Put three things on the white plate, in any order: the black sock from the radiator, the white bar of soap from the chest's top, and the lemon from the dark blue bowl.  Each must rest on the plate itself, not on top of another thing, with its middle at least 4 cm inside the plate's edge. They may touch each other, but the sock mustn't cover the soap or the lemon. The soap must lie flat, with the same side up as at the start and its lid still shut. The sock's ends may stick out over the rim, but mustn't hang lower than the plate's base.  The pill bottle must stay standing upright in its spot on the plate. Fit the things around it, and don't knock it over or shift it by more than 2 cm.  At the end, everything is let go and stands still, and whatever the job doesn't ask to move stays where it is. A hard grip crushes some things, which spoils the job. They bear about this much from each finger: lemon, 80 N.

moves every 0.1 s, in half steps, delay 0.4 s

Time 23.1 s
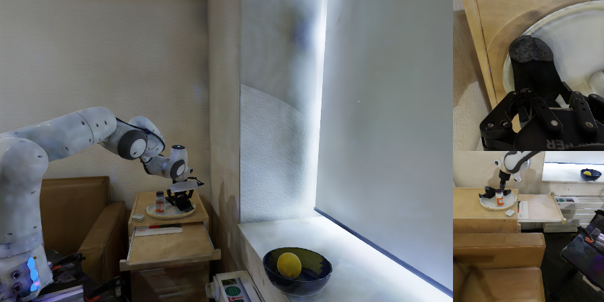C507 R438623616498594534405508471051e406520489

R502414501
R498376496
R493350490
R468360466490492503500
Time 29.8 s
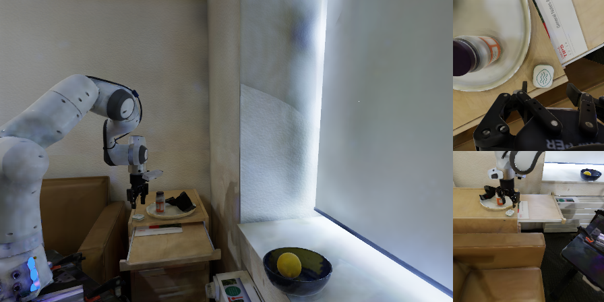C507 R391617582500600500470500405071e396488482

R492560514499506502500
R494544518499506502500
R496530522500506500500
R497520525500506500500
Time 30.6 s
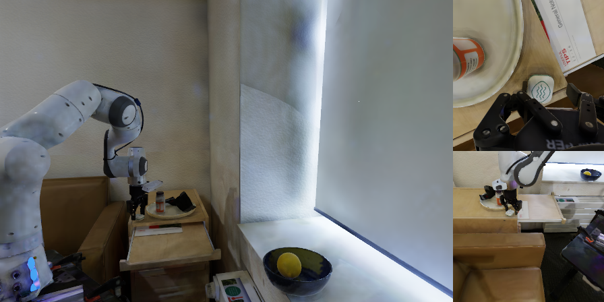C507 R391629580500600499471499404071e397493485

R497516518500506500460
R495518516500506500460
R495518516500506500460
R495518516500506500460
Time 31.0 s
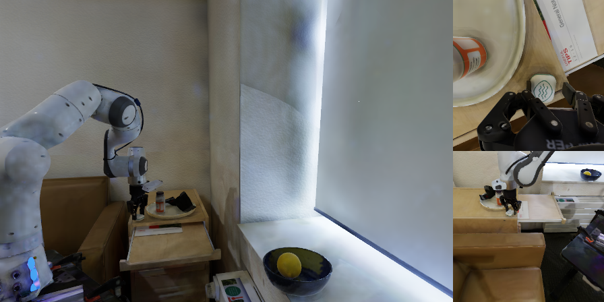C507 R391629580500600500471500404050e397493485

R495518516500506500460
R495518516
R497518515
R497518510
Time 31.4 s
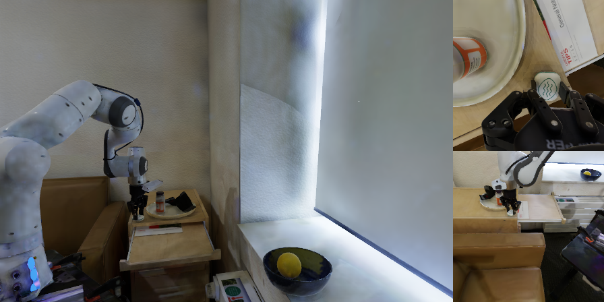C507 R391629580500600500471500404044e396493485

R499516504
R498494499
R500472497
R499440494
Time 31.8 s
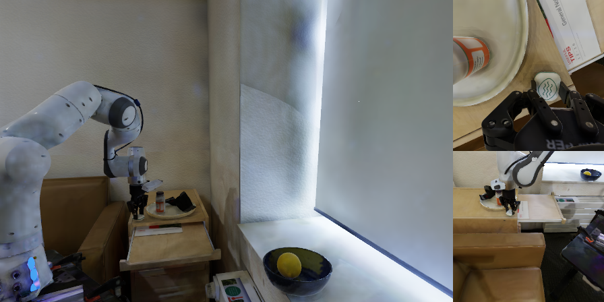C507 R391629582501600501469501405044e396494486

R499408494
R497378490
R496358485
R496352478
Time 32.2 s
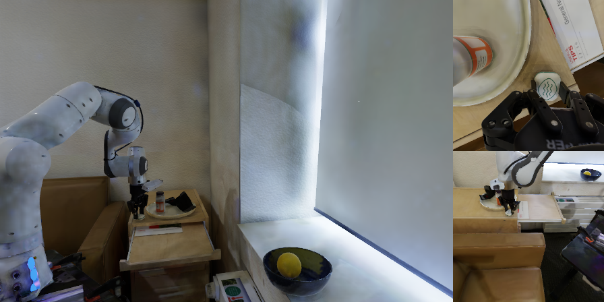C507 R391628584501600501468501405044e396494485

R497354470495500504490
R524382460494498505490
R548408451494496505490
R559436449495496506490
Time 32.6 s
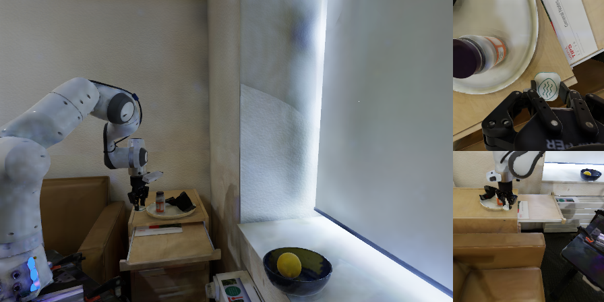C507 R391614587502600502467503406044e395488483

R570458455494496508490
R573472464494494508490
R575476475494494508490
R549476484497494508490
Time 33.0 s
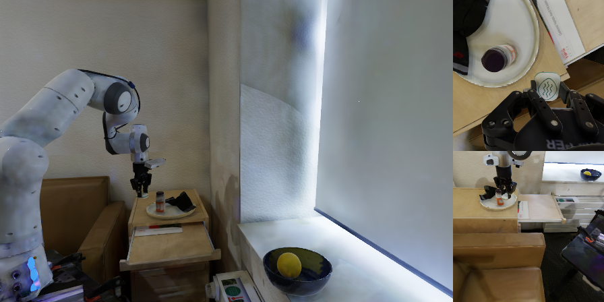C507 R398601587503600502466503406044e396482478

R546478509497496508490
R547482527497496508490
R555486543497496508490
R543488536497494508490
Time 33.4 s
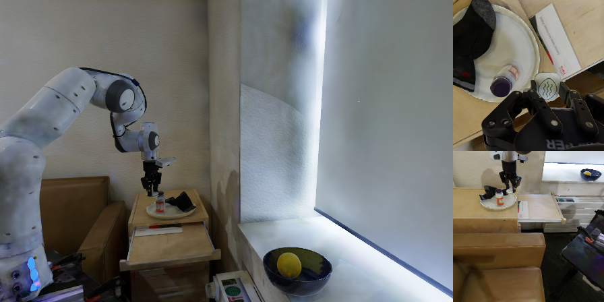C507 R411599584503600501466502406044e400482476

R545498543497494508490
R548504550496494509490
R554506559497496508490
R539532548499496509490
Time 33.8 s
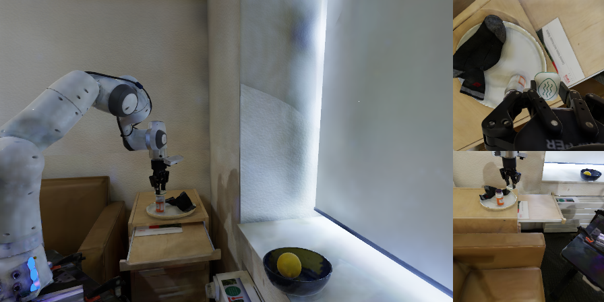C507 R420598588504600501466502406044e402486478

R520558534499496509490
R503574520499494509490
R497560510499494509490
R497548510500494507490
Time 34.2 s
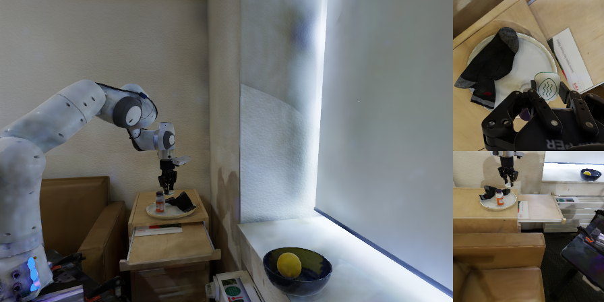C507 R429601595504600500466502406044e404496482

R501532513504494505490
R502524511505494504490
R500520510503494502490
R501514508503496502490
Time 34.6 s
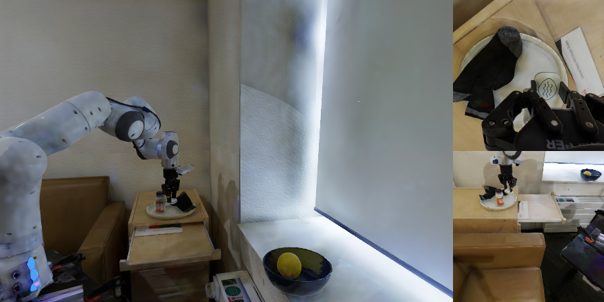C507 R429614596501600498466499406044e404505486

R501510508503494502490
R501506508503494502490
R504504508503494502490
R504504508503496502490
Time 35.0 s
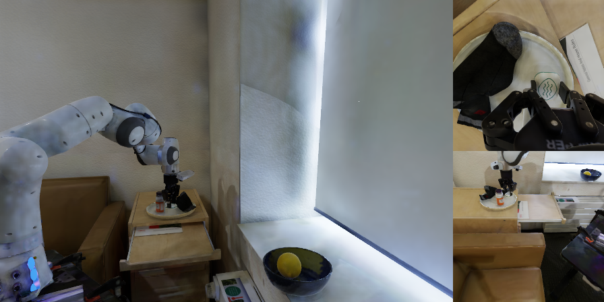C507 R429620596501600498466499406044e404509487

R505504506
R504498505503494502490
R502494507502494501490
R502488507502494501490
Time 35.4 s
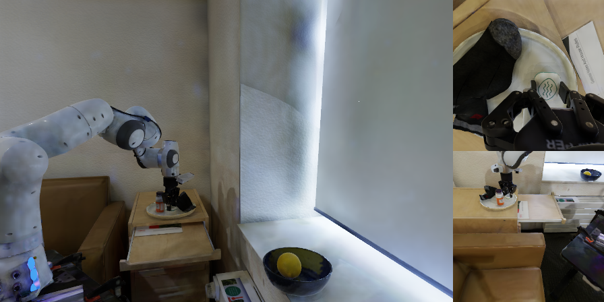C507 R429623596501600499466499406044e404512488

R502484507502494501490
R504484505502494501490
R505484504
R505484504
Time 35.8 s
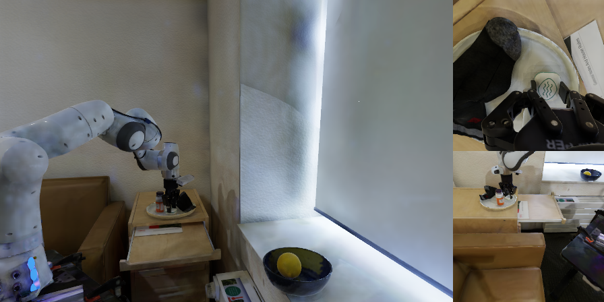C507 R429625597501600499466499406044e404513488

R503484502
R503486502500494503490
R503486502500494503490
R503486502
R502484501
R502484501
R500486500
R498488499
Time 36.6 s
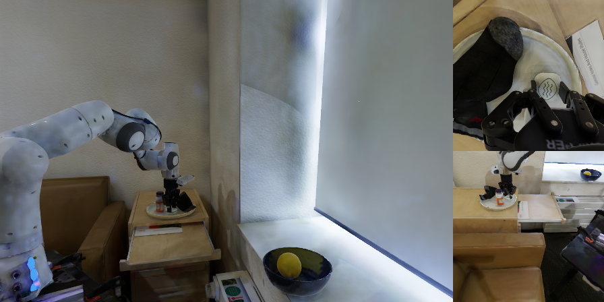C507 R429625597501600499466500406044e404513489

R498488499
R498488499
R498488496
R498490496
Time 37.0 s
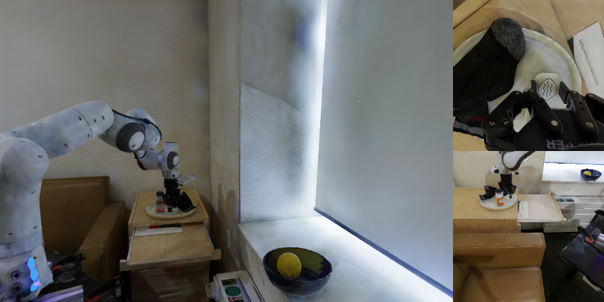C507 R430624598501600500467500406044e404513489

R496490495
R496490495
R496492495
R496490495
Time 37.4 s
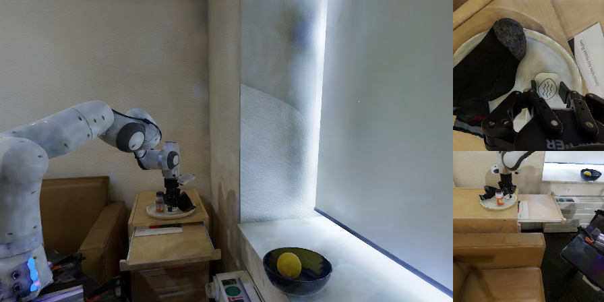C507 R430624598501600500468500405044e404513489

R496490495
R496490495
R496490495
R496500495
R496510495
R498518496
R498526496
R500522497
R502516501
R502506504502502501515
R499504504502502501515
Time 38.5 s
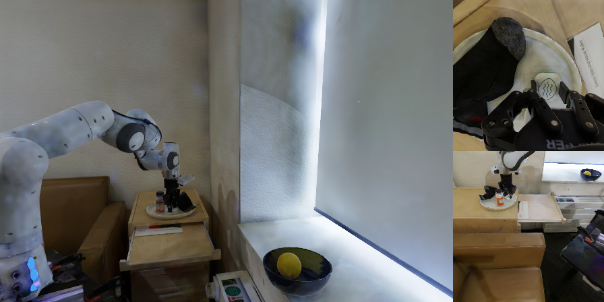C507 R429625597501600499469499405044e404514489

R499504504502500501515
R499504504502500501510
R499504504
R499504504
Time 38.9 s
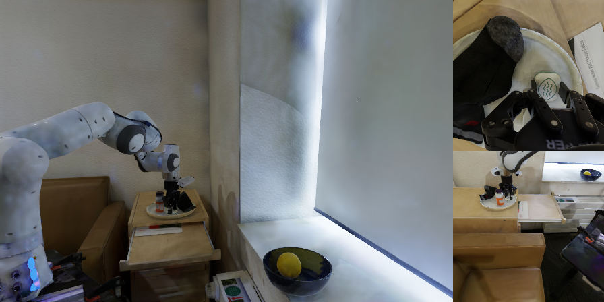C507 R430627597501600499469499405049e404515489

R499504504
R499504504
R498504503
hold
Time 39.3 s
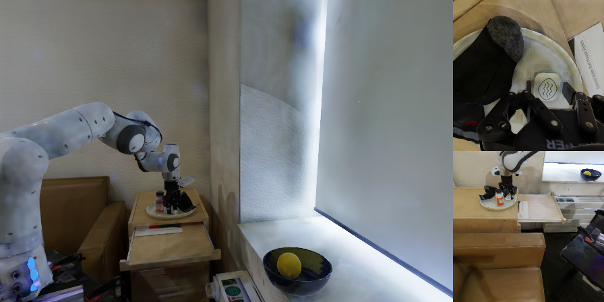C507 R430627597501600499469499405059e404515489

hold
hold
R502454501
R503412500
R515386469502508501500
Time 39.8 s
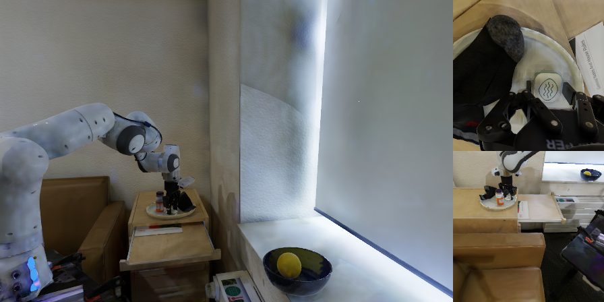C507 R430627597500600499469499405059e404515489

R526372430499514502500
R532398392494518501506
R533426370494520501506
R525452364494522501500
R506472386496518502500
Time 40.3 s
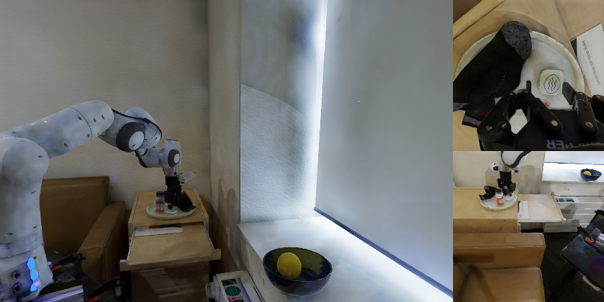C507 R432616599501600503467503406059e405509487

R501476390496518502500
R503472391497518500500
R508466387497520500500
R505466402498518499500
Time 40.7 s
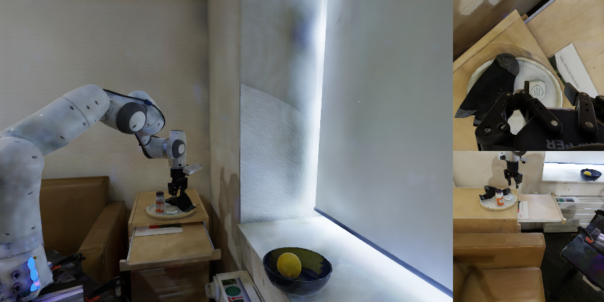C507 R441608586501600501459502409066e409496479

R508464397498518499506
R509464395498518499506
R512464388498520499505
R506470403498518499500
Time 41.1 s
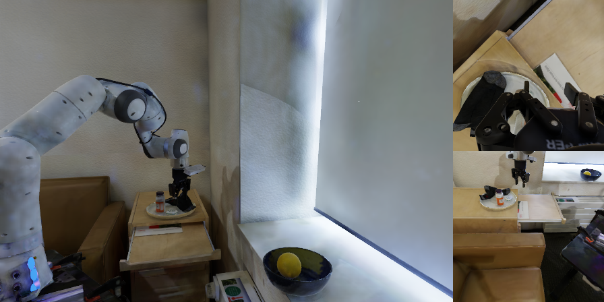C507 R445606575500600501452501412066e410487473

R509468400500518497500
R508468397500518497500
R512466388500520497500
R506470403498518499500
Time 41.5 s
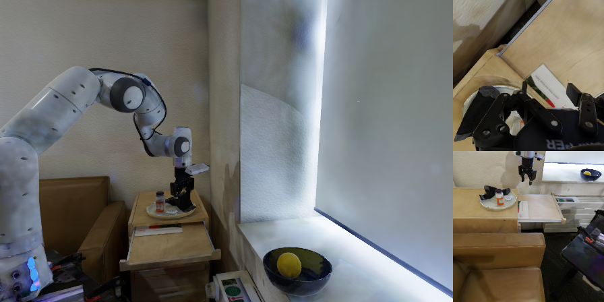C507 R450603565500600501445501416072e411480466

R509470400497518498506
R510468398498518496506
R513468393498520496505
R506472408500518497500
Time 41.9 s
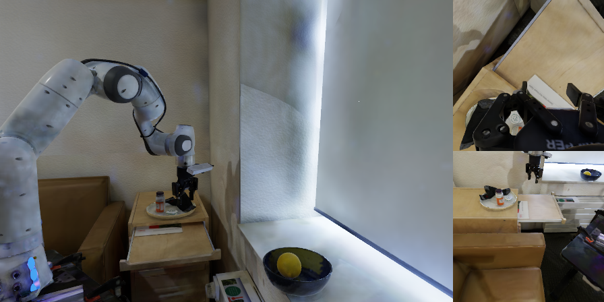C507 R455600554500600501439501421072e411474460

R508470404500518497500
R510470401500518497500
R513470393500520497500
R507474409498516496500
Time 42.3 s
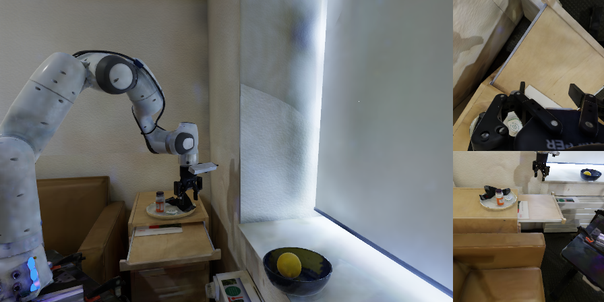C507 R460597543501600501433501426078e409469454

R510474408497514498507
R511474407498514499507
R519474400498516499505
R511478414500512497500
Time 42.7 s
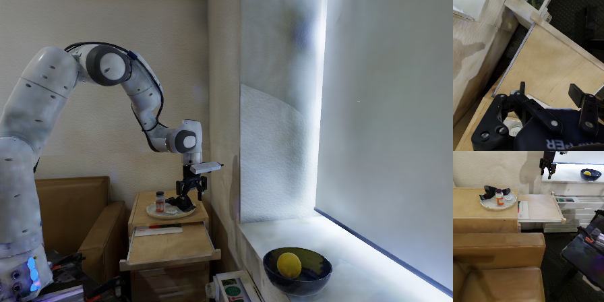C507 R466594532501600501426502433078e408465449

R515478412500512497500
R516480413500514497500
R522478405498516499500
R515482419498512499500
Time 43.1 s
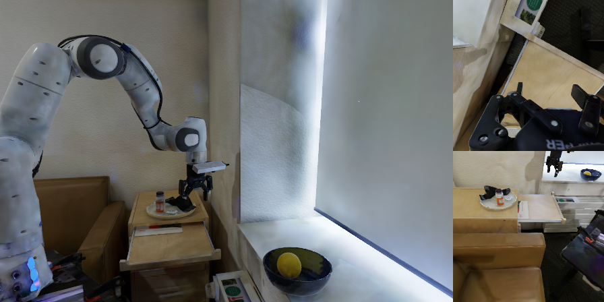C507 R472591522501600501421502439085e406462444

R517482419498508499500
R520482418
R526482413498504499500
R515484425
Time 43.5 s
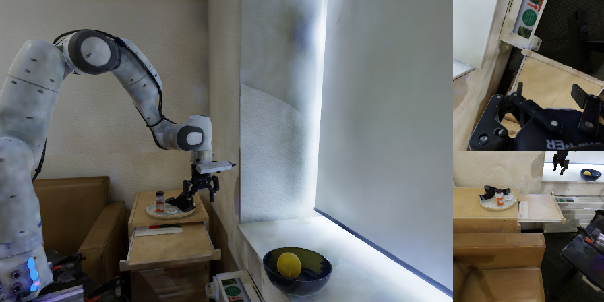C507 R479589512502600501416503446085e405460440

R518486424
R523486425497502500500
R532486419
R522486432
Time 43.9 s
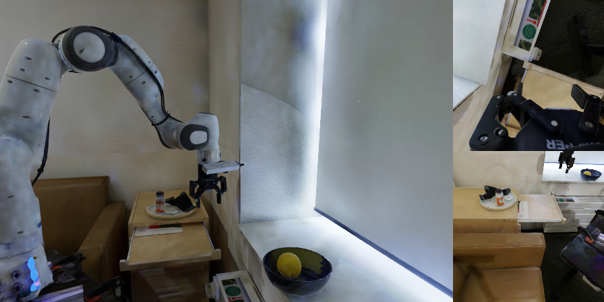C507 R486587502503600502414503449085e405459437

R528486434499502502500
R534486436498502503500
R542486432498504503500
R531490444
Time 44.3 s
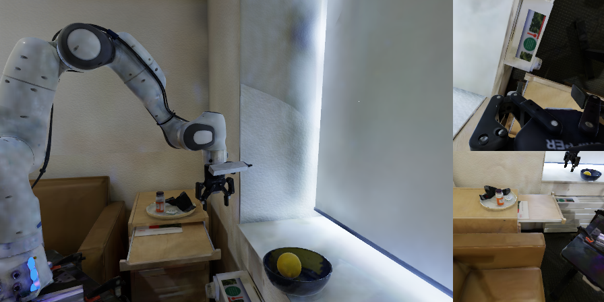C507 R494586492504600501414504450085e406459434

R534496446
R540500445498502506500
R548502441498502506500
R538504451498502506500
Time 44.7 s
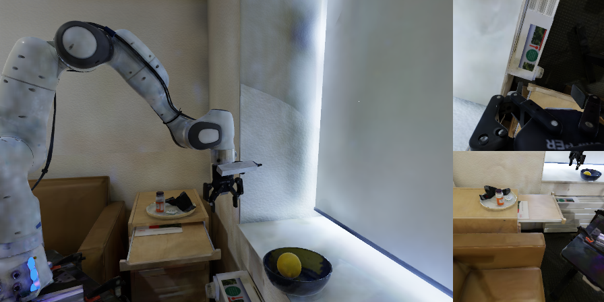C507 R502584483505600502412505452085e408460432

R542504449498502506500
R545502449498502506500
R552500442498502506500
R540502452500502507500
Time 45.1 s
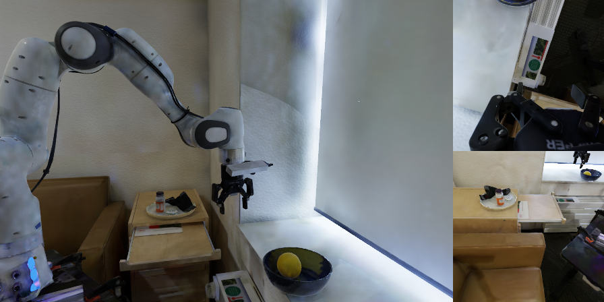C507 R510583475506600501412506454085e410461430

R544502450500502507500
R545504449500504507500
R554502443500504507500
R541504453500502507500
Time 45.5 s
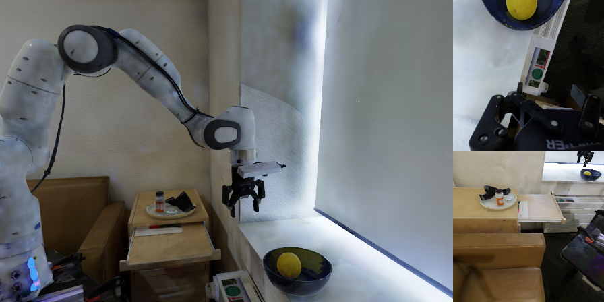C507 R519582467506600501411506455085e415463428

R544504453501502506500
R548504451501502506500
R556502444501504506500
R543502455500502507500
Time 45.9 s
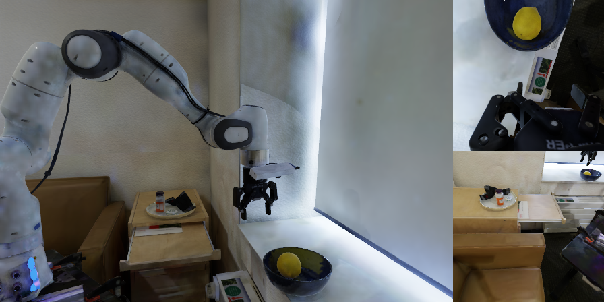C507 R528581459506600501410505457085e419467426

R547504453500504507500
R551506451500504507500
R556508447501504506500
R546510454501502506500
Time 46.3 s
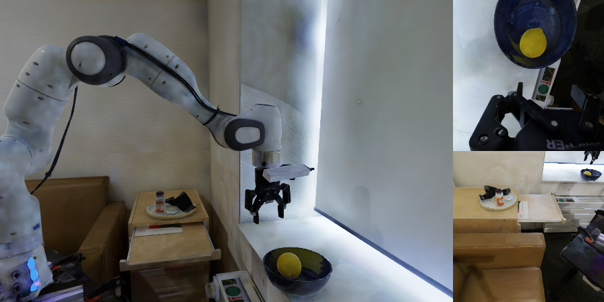C507 R536581451506600500409506459085e424471425

R531528468501502506500
R515540483501502506500
R505548494501500506500
R501546496501500506500
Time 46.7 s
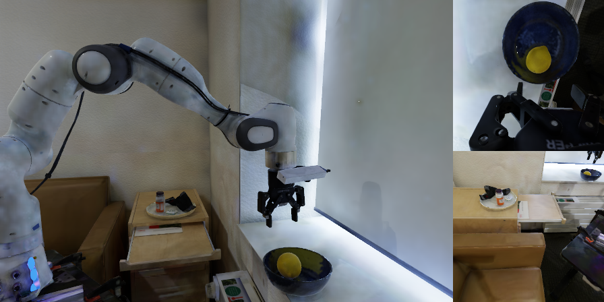C507 R545580443506600500408505461085e428476423

R501538496
R502530494
R502526494
R503524492
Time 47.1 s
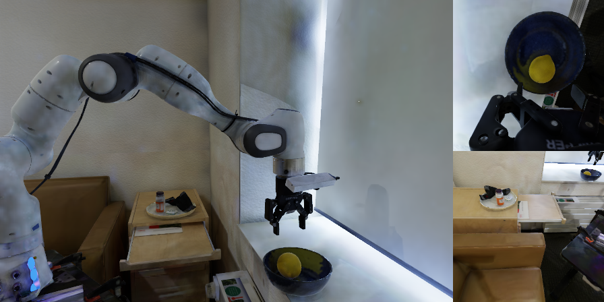C507 R547586441504600500408504461085e432480422

R503524492
R503524492
R502518494
R499514494
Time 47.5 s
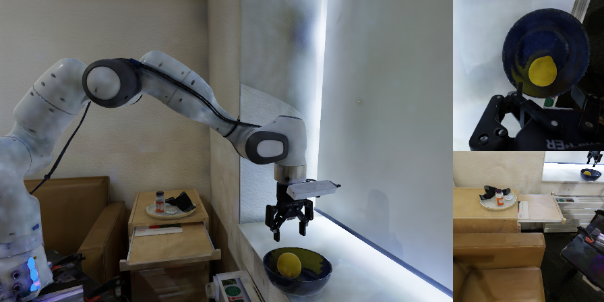C507 R548590441504600500408503461085e434483422

R498508496
R498506496
R498506496
R496506495
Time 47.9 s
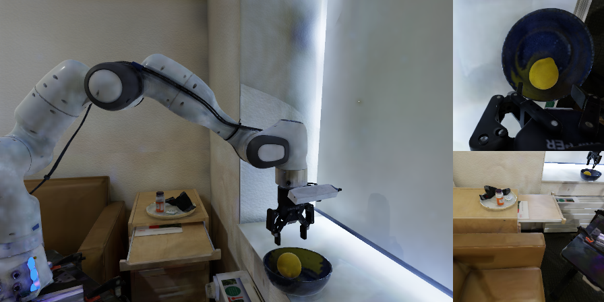C507 R548592441504600500408503461085e434484422

R495506496
R495506496
R495506496
R495506496
R495506496
R495506496
R497504498
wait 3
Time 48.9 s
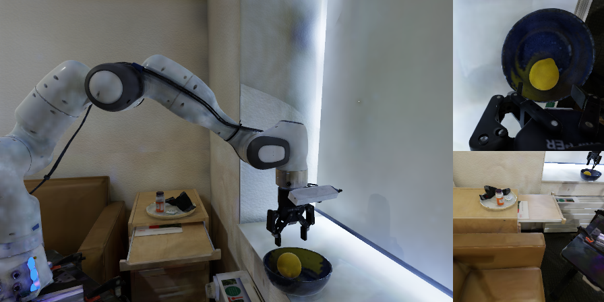C507 R548592440503600500408503461085e435484422

hold
hold
hold
hold
R498500496
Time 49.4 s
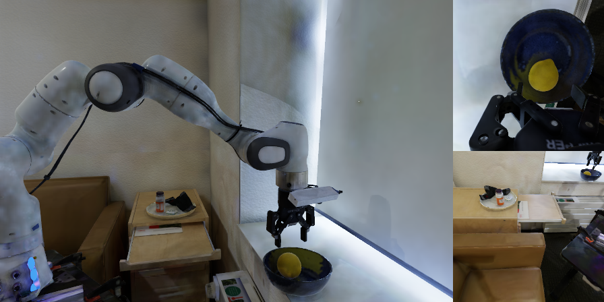C507 R548593440503600500408503461085e435484422

R497500498
hold
hold
hold
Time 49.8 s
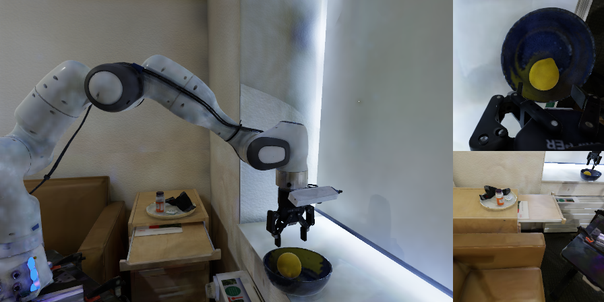C507 R548593440503600501408503461085e435484422

R497530500
R499560502
R500558500
R503568500
R506568499
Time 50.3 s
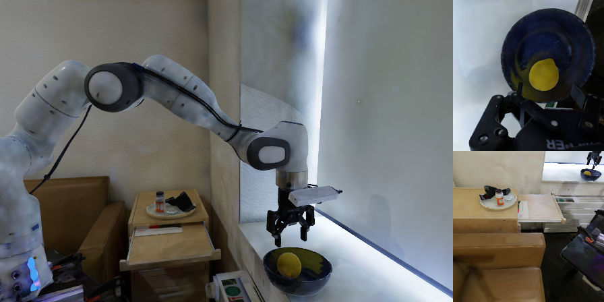C507 R548593440503600501408503461085e435485422

R506558499
R507548498
R508538496
R511530495
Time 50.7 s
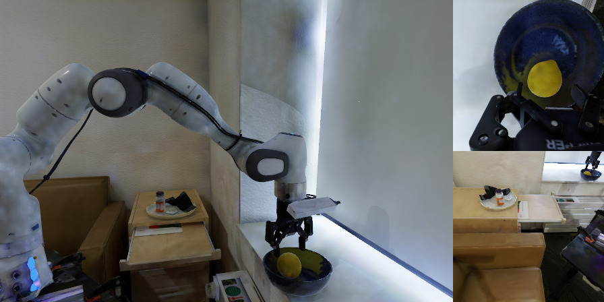C507 R548603441503600501408503460085e437488422

R511518495
R511510495
R512502497498502499460
R514500495498502499460
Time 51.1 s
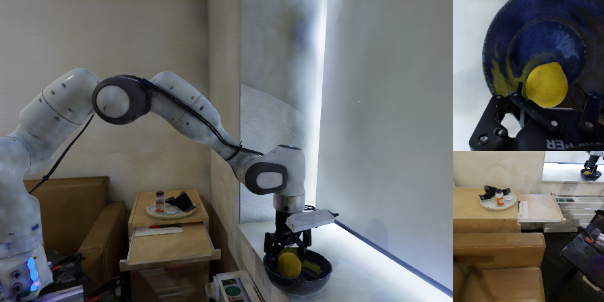C507 R547610441503600501408503460085e439492422

R512500497498502499460
R511500495497502500460
R508502496497502500460
R506502495497502500460
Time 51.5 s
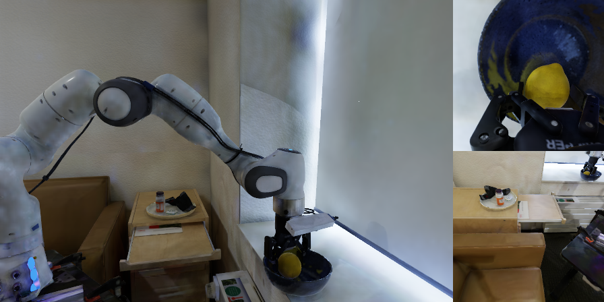C507 R547611441503600501408503460073e439492422

R506502495497502500460
R506502495497502500460
R506502495
R506502495
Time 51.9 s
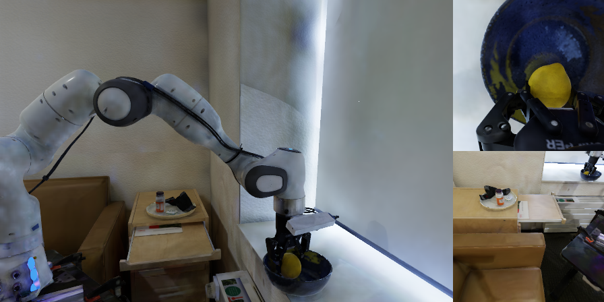C507 R548611441504600501408504460062e439492422

R506502495
R506502495
R505460496
R502416497
R493376502
R480346507
R453362527
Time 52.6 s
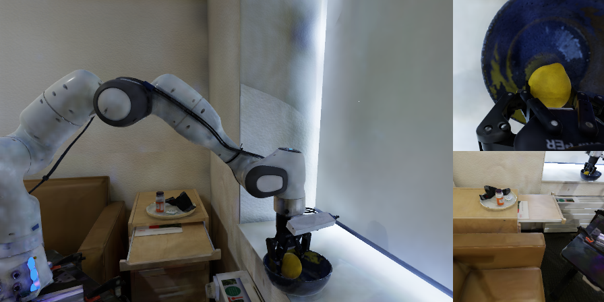C507 R548611441504600501408504460062e439492422

R429390547
R408426562
R391460569502502507490
R385478570502502507490
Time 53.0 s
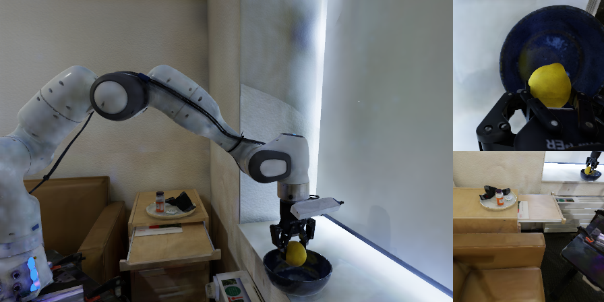C507 R551595440505600500408505461062e436487422

R386486568
R409486550
R409484550
R408484552
